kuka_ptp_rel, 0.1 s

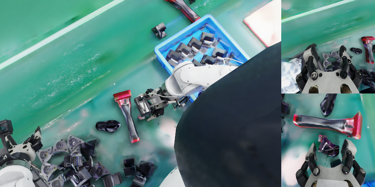R joints -54 -47 27 -91 -57 -32 28, 352 -61 35, 12 66 -74, 98 -18 0, 86. L joints 89 -56 -94 -117 51 -3 -59, 460 310 228, 72 -20 -67, -26 -96 0, 70. Camera 172 79 992, 24 -17 -95, -57 -82 0

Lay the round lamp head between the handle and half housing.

R: PTP_REL {A1 0.10, A2 1.58, A3 0.63, A4 -2.30, A5 1.52, A6 0.13, A7 1.32}
R: GRIP(86.4)
L: GRIP(70.2)
